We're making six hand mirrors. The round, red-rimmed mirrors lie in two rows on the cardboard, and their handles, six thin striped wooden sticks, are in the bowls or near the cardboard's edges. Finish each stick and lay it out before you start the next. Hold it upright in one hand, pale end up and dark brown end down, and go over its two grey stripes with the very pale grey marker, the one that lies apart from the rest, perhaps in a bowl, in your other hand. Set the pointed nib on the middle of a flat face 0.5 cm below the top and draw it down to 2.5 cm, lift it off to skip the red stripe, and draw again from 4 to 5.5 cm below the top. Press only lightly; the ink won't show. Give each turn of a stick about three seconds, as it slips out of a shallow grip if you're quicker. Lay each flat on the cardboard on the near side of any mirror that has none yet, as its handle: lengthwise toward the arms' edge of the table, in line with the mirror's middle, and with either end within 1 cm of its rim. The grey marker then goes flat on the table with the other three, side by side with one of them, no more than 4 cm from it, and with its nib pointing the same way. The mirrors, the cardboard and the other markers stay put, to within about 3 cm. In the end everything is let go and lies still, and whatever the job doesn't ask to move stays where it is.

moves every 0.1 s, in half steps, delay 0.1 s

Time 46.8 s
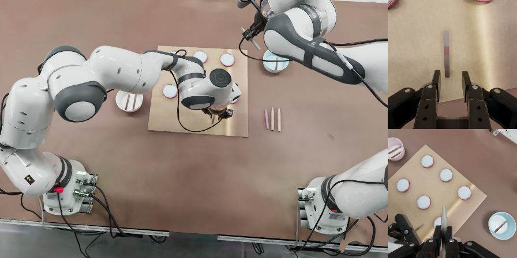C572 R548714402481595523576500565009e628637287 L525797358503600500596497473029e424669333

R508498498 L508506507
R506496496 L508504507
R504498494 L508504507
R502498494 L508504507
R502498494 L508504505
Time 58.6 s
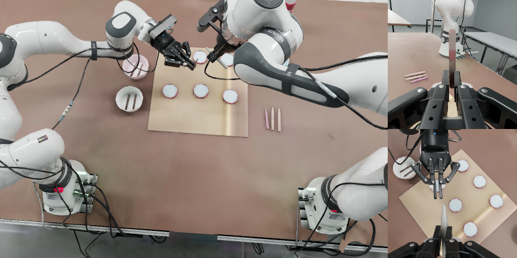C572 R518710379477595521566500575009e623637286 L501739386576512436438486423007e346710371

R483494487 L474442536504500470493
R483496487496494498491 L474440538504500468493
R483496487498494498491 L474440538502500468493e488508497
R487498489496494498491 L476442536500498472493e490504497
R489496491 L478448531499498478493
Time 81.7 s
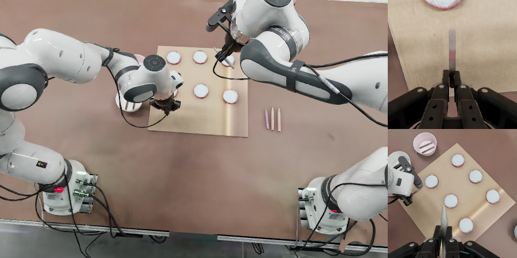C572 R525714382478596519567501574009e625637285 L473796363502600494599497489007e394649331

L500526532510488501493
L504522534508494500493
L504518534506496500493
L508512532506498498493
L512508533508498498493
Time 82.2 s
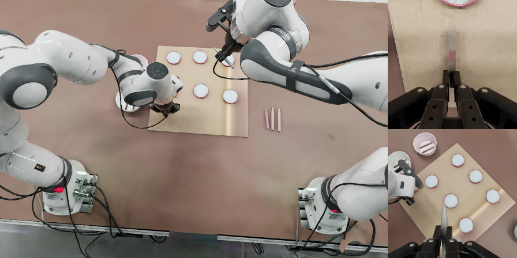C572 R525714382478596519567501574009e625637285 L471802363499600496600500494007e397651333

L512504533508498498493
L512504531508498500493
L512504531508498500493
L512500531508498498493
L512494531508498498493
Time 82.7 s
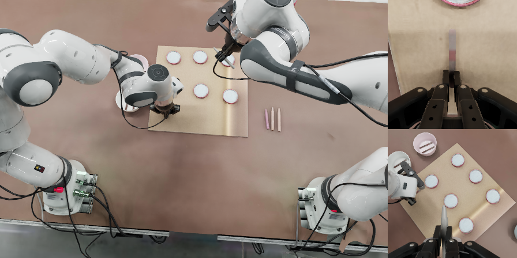C572 R525714382478596519567501574009e625637285 L471805363499600496600500494007e399653335

L510492531508498498493
L508492532506498498493
L508492530506498500493
L508492530506498500493
L508492526506500500493
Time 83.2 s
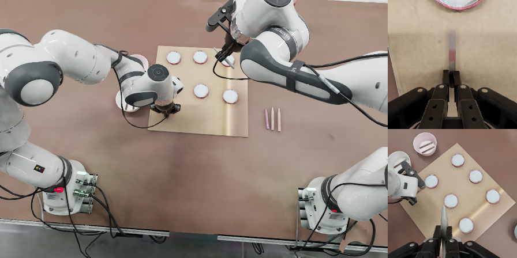C572 R525714382478596519567501574009e625637285 L471805365500600497600500495007e399653335

L507494518
L504494508
hold
hold
L496498498
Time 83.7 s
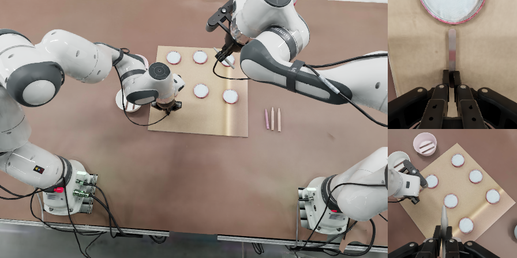C572 R525714382478596519567501574009e625637285 L473805367500600499600500495007e400654335

L496498498
L496498498
L496498498
L496498498
L496498498
L496498498
L496498498
L496498498
L496498498
L496498498
L496498500
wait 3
L498498500500500500514
L498498500500500500513
L498498500500500500513
hold
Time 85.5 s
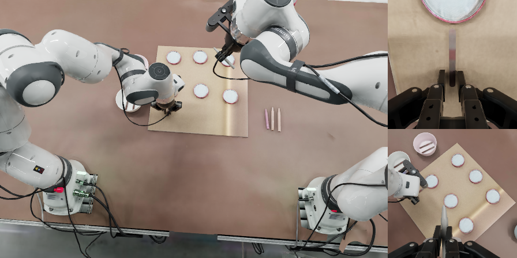C572 R525714382478596519567501574009e625637285 L473805367500600499600500495018e400654335

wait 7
L500490500
L500480500
L500452500
L498428498
L476402501
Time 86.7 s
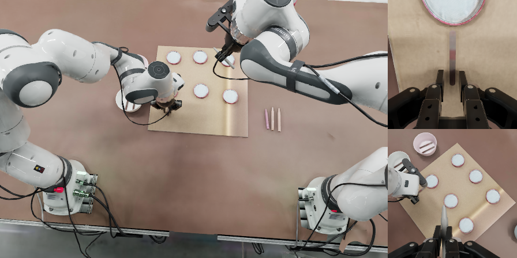C572 R525714382478596519567501574009e625637285 L473802368500600500600499495020e398652333

L452384507500504500500
L423404513
L405432518502506502500
L399460516
L403478514
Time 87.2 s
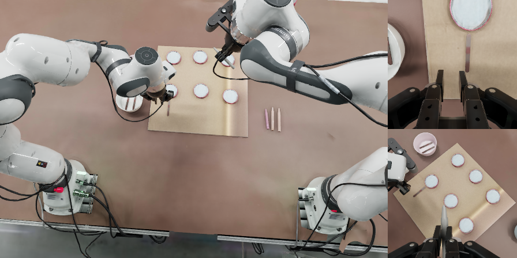C572 R525714382478596519567501574009e625637285 L465786371500600500600500494020e390643321

L409486514498504500500
L415486515498506498500
L417486519498506498500
L417484521500506496500
L419484523500506496500
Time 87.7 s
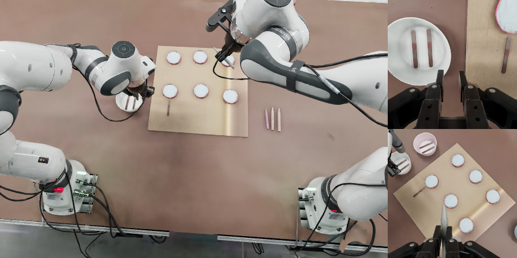C572 R525714382478596519567501574009e625637285 L444784375498600499600502492020e385639311

L445484517
L453490517
L463496514
L465500514502504496500
L469500514502504496500
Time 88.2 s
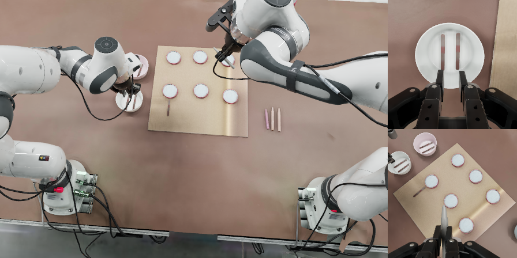C572 R525714382478596519567501574009e625637285 L430783377497600499599503490020e383638306

L481506515502504496500
L491510513502506494500
L497512512504506494500
L501514512504506494500
L505514514502506496500
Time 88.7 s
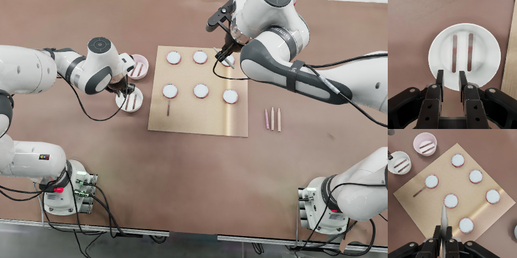C572 R525714382478596519567501574009e625637285 L425785378497600499599503490020e382638306

L507516514502506496500
L511518515502508496500
L513522515502506496500
L515520513500506496500
L515516513
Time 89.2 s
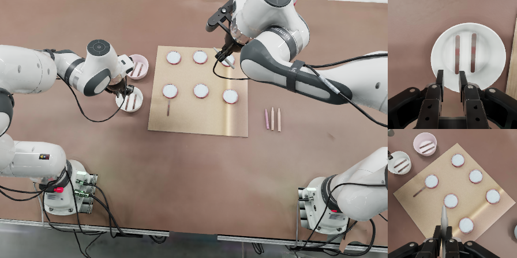C572 R525714382478596519567501574009e625637285 L424787378496600500599504487020e382638307

L517512513
L517508515
L517508517
L517508517
L515508515
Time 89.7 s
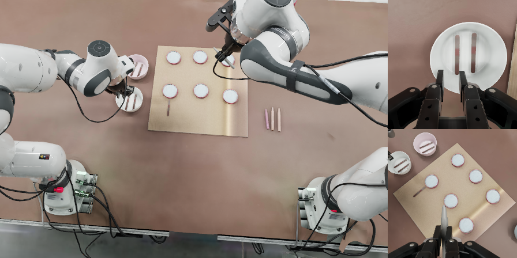C572 R525714382478596519567501574009e625637285 L424788378497600500599503486020e382639308

L513506511
L508502507
L506500504
hold
hold
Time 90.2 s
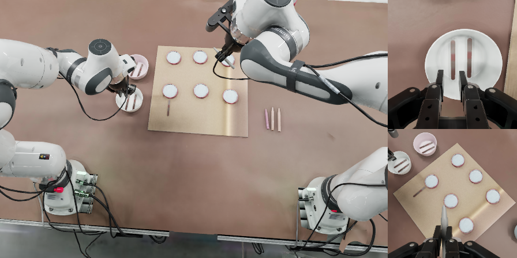C572 R525714382478596519567501574009e625637285 L426789380498600499599502486020e382639312

L498496498
L498496496
L498496496
L498496496
L498496496
L498496496
L498496498
L498496498
L496496498
L496496498
L496498498
L496498496
L496500496
L496500496
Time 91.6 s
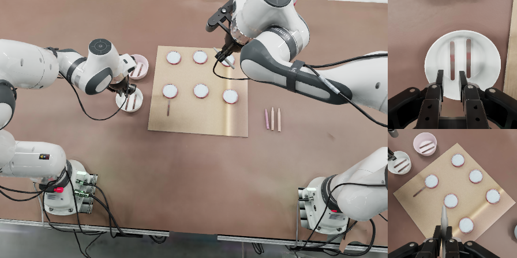C572 R525714381478596519567501574009e625637285 L426789380498600500599502486020e382639311

L498500496
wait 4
L504514500
L504526500
L506546500
L510562501
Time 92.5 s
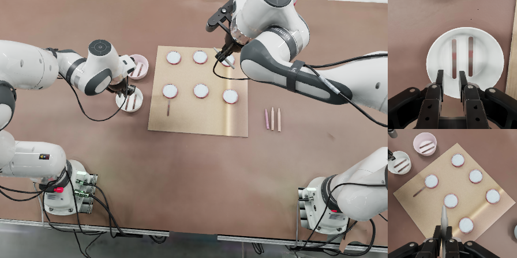C572 R525714381478596519567501574009e625637285 L425789379497600500599503485020e382639312

L516574503
L518576503498496494500
L520564505498496492500
L522554507498496494500
L523544511500498494500
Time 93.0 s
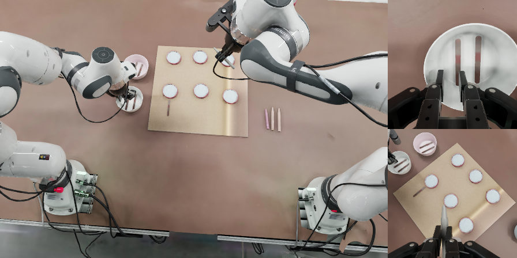C572 R525714381478596519567501574009e625637285 L424798378496600500599504485020e381642320

L525534512
L525532510500498494500
L523532511500496494500
L521532511500496496500
L521532511
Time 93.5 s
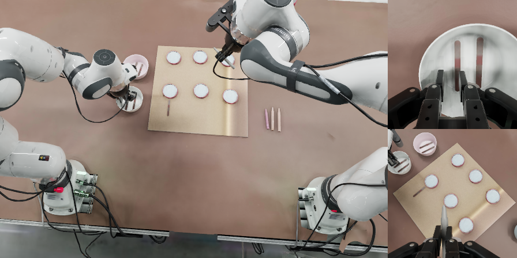C572 R525714382478596519567501574009e625637285 L424801378496600499599504485020e382643325

L523530509
L523528509500498494500
L523528509500498494500
L521526509502498494500
L521526509502498494500
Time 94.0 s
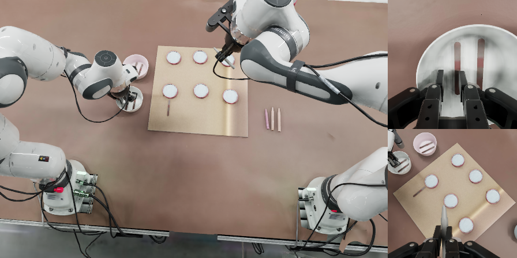C572 R525714381478596519567501574009e625637285 L424803378496600499599504485020e382644327

L521524509500496494500
L520522507500496494500
L520520507500496494500
L521520509
L516518507
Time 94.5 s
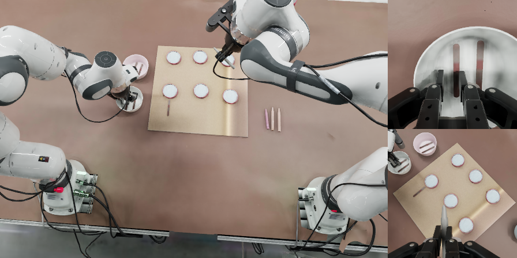C572 R525714381478596519567501574009e625637285 L425804379497600500599503485020e382645328

L512516505
L506510504
L500500500
hold
hold
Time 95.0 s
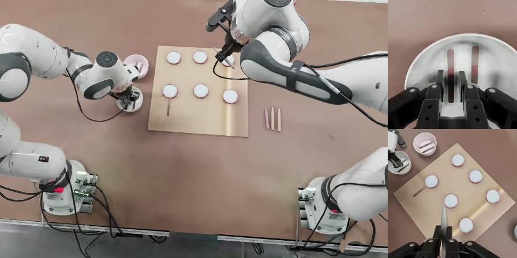C572 R525714381478596519567501574009e625637285 L426806380498600500599502486020e382646331

hold
L500502498
L500502498
L500504498
L500504498
L500504498
L500504498
L500504498
L500504498
L500504498
L500504498
L500504498
L500504498
L500504498500500500489
L500504498500500500489
L498504498500500500489
L496504496
L496504496
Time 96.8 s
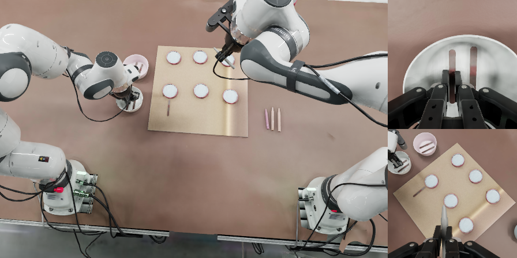C572 R525714382478596519567501574009e625637285 L427806380499600500599501486009e382646331

L496504496
L496504496
L496504496
L496504496
L496504496
L496504496
L496504496
L496504496
L496504496
L496504496
L496504496
L496504496
L496504496
L496502496498500502491
L496500496498500502491
L494496496498500502492
L494490496
L494470496
L494450496
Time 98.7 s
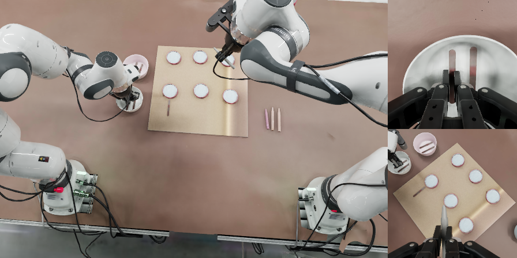C572 R525714382478596519567501574009e625637285 L427806380499600500599501487007e382646330

L492430497
L486412499502504506493
L482402499504504508493
L480400497504504508493
L477402491502510504493
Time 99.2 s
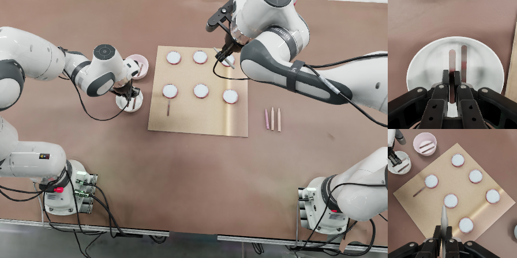C572 R525714382478596519567501574009e625637285 L429797381502600498599498488007e381643323

L477406487498516498493
L479410485494526492493
L483412485491532489493
L491412489489538485493
L501412492489542479493
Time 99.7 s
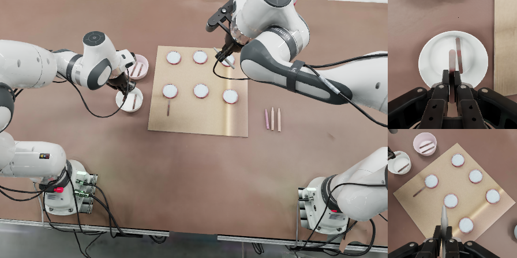C572 R525714382478596519567501574009e625637285 L428784381507600494597492476007e381639309

L514412493488544475493
L526414492488544471493
L536416492488544469493
L544418491488544467493
L550422491490544465493
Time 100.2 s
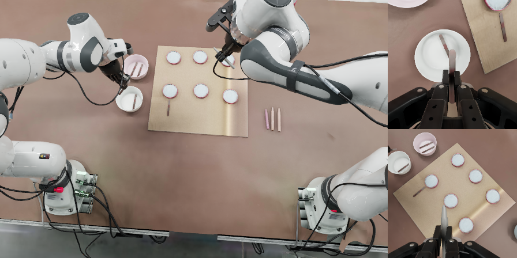C572 R525714382478596519567501574009e625637285 L430772382520596483585474454007e380638303

L556426493492544462493
L562432494492544462493
L566438496492544460493
L572444498493544458493
L574448501493542456493
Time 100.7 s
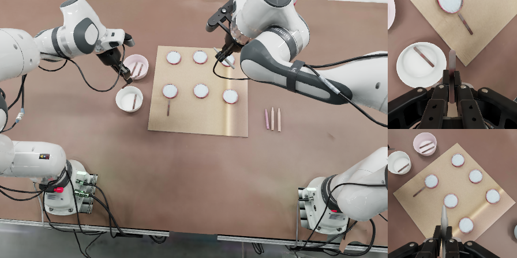C572 R525714382478596519567501574009e625637285 L438761382534590472563456436007e379638306

L576452501495540454493
L576450503495540454493
L576450503497540452493
L574448503497538452493
L574446503499536450493
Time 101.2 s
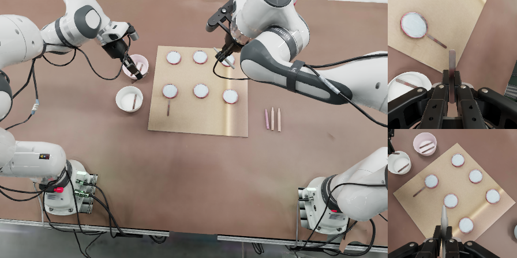C572 R525714382478596519567501574009e625637285 L450755384548578461533442425007e379640315

L572444504501536450493
L570444506503534448493
L570442506505534448493
L570440506505532448493
L570440506505530446493
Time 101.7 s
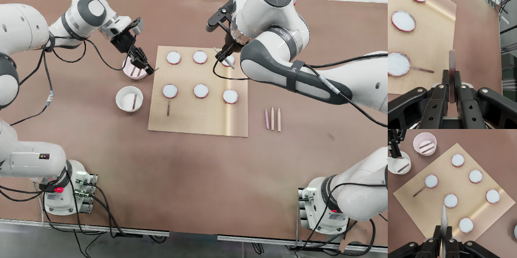C572 R525714382478596519567501574009e625637285 L462749386559564451501439421007e379643325

L572438506506528443493
L570438504506526443493e509526548
L570438504508526443493e511526547
L570438504508524443493
L572438504510522443493
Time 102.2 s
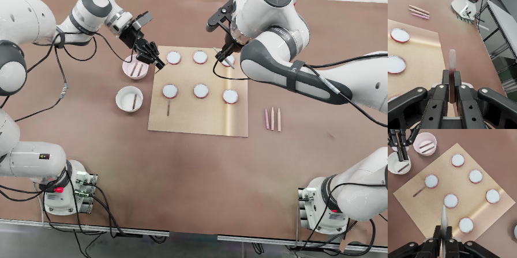C572 R525714382478596519567501574009e625637285 L473742388569546444471447420007e379648334

L572438504510522441493
R490496495502498500491 L570438504512520441493
R481492489 L572436504512518441493
R469486480 L570436504512514443493
R463482478500496498491 L562438502511512447493
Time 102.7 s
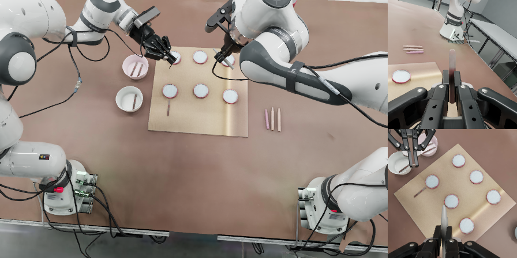C572 R524714381478596519567501575009e625637285 L484736390575527440449467421007e381654343

R463480480 L552442501509510453493
R467482484 L542446499509510457493
R475486490 L536448500508508461493
R480492493 L532450498508506465493
R482494495498498496491 L528450496506506468493
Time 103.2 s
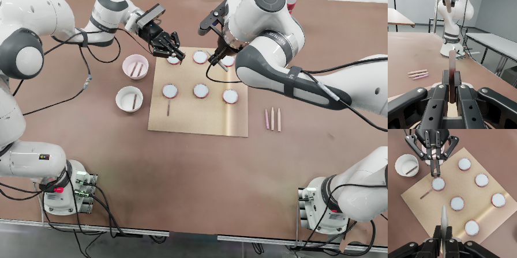C572 R519710377476595520565501576009e625637285 L492732391577513438440484422007e382660350

R484496497 L524452495504504472493
R482498497 L522452495504504472493
R482498497498496494491 L522452495506504472493
R482498497498496494491 L520454495506504472493
R484500499498498494491 L516456493505504478493
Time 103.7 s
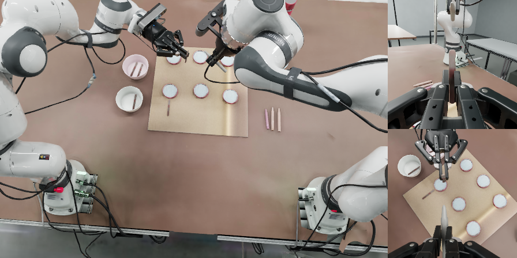C572 R517709375476595520565500576009e624637284 L495730392578506438438494422007e382662352

R486502503 L510458493501504482493
R486504505 L508460494501504486493
R488504505 L505460492501504488493
R488504505 L505460492501504488493
R488504507 L504468494501502492493
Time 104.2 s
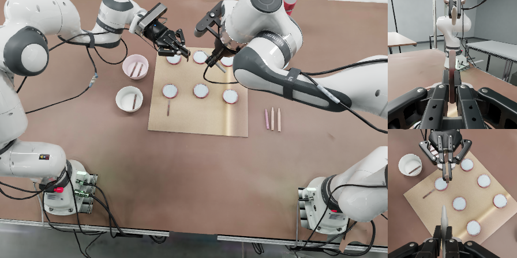C572 R517709375477595520564500577009e624637285 L496728392578502437437498422007e382664354

R491504509 L502480496
R497502508 L500490496
R500500506 L498496496
R504498502 L498498496
R506498500 L498500496
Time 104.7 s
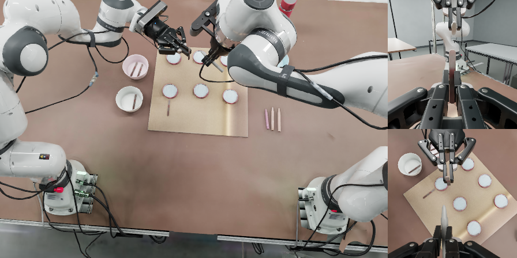C572 R515710376478596518564500577009e621638287 L497725392577499436436500423007e382664354

R506498498 L498500496
R506498496 L498500496
R504498496 L498500496
R504498496 L498502496
R504498496 L498502496
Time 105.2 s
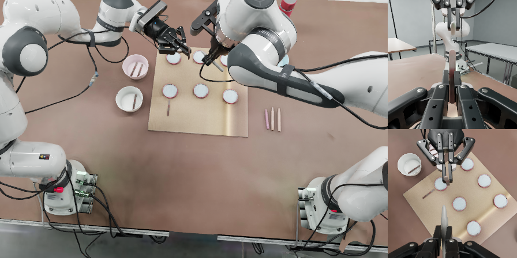C572 R515710376478596519564500577009e621638287 L497725392577500436436500423007e382663353

R504498496 L498504498
R506498496
R506498496
R506500496
R504502498
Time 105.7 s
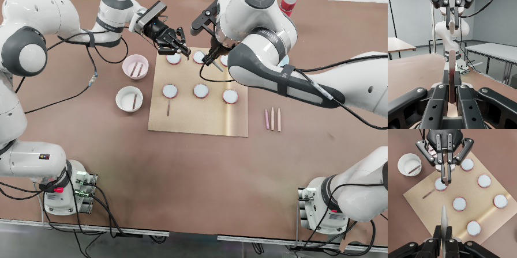C572 R515709376478596519564500577009e622638287 L497725391577500436436500423007e382663353

R504502498
R502504498
hold
hold
hold
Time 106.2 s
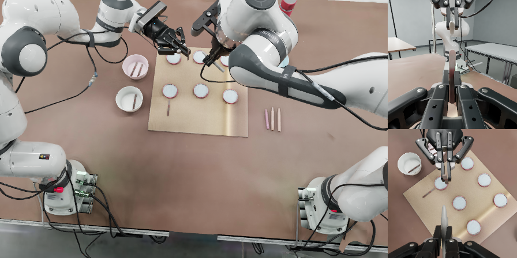C572 R515709375479596518564500577009e622638286 L497725391577500436436500423007e382663353

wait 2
R491506509
R481516515
R473524522
R466532528
R460538533
R456538535
R460528533
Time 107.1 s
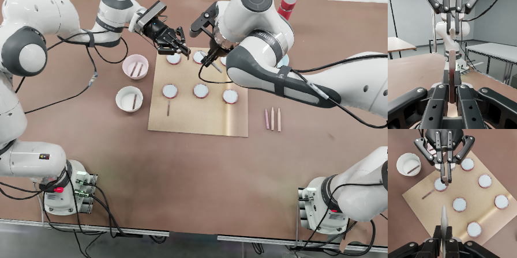C572 R514713377478596519564500577009e620638288 L497725391577500437437500423007e382663353

R460522531
R462516528
R464514528
R466514526
R468514526
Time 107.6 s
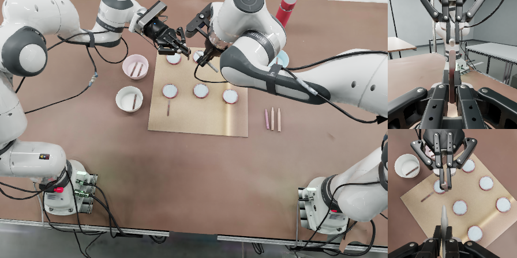C572 R511716379478596518564500577009e617639291 L497725391577500436436500423007e382663353

R465516524
R467514524
R467514524
R471512522
R473508520
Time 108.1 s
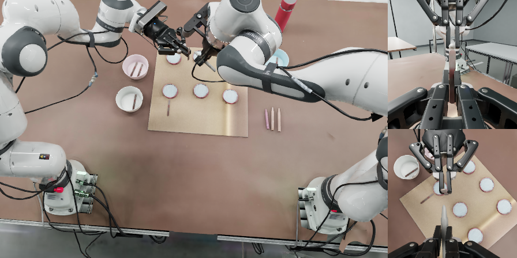C572 R509718381478596518564500577009e615640292 L497725391577500437437500423007e382663353

R477506517
R477506515
R479506515
R479506515
R479506513
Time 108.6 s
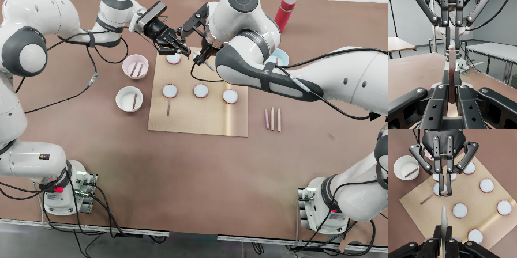C572 R508718381478596519564500577009e615640293 L497725391577500437437500423007e382663353

R485506511
R490504505
R496500500
R500496498
R504496496
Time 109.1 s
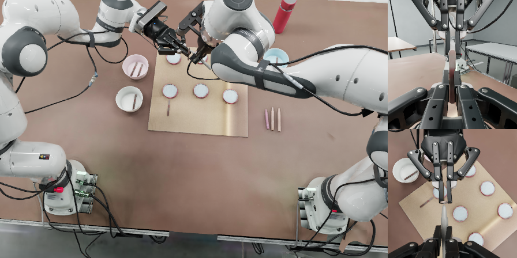C572 R505719384478596519564500577009e612641295 L497725391577500437437500423007e382663353

R504496496
R506498494
R506498494
R506498494
R506498494
R506498496
R506498496
R506498496
R506500496
R506502496
R506502498
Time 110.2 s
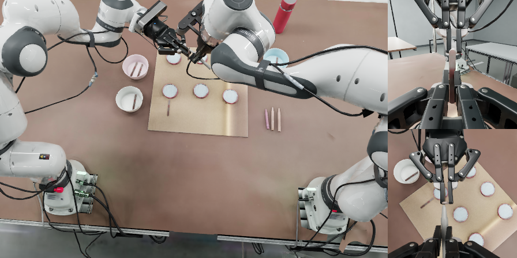C572 R505719383478596519564500577009e612641295 L497725391577500437437500423007e382663353

R506502498
R504502500
hold
hold
hold
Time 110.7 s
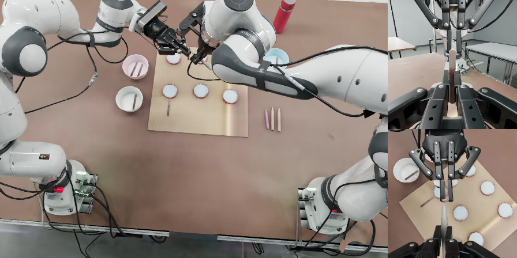C572 R506719383478596519564500577009e613641295 L497725391577500437437500423007e382663353

hold
R498500504
R496500504
R494500506
R492500506
R490500507
R490500507
R490500507
R490500507
R490500507
R490500507
R490500507
R492502506
R492504506
R494504506
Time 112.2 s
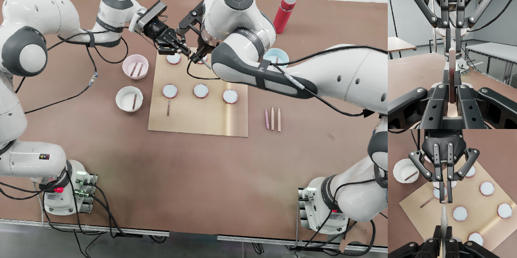C572 R505718383478596519564500577009e612641295 L497725391577500437437500423007e382663353

R496504504
hold
hold
hold
hold
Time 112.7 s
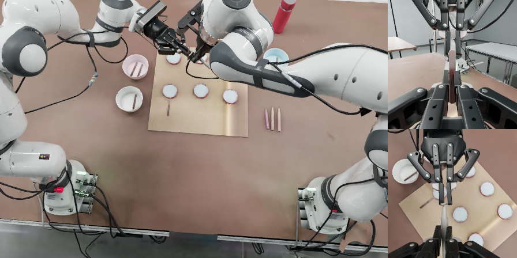C572 R505719384479596519564500577009e611642296 L497725392577500437437500423007e382663353

R500500500
R500504500
R500508500
R500512500
R500516500500498498491
R500518500
R500520500
R500518500498500500491
R500516500
R498516500
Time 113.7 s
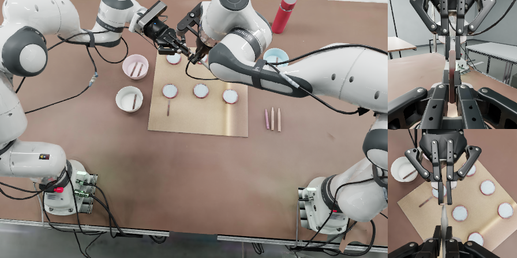C572 R505721384480596518564499577009e611642297 L497725391577500437437500423007e382663353

R498514500
R498512500498500500491
R498510500
R498508500
R504506496
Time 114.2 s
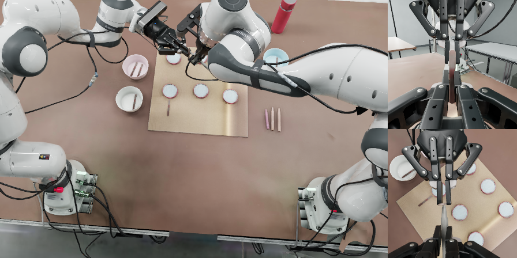C572 R505723384481597517564499577009e610642297 L497725391577500436436500423007e382663353

R509504489
R511506487
R515510485
R513514487
R511518487
R507518490
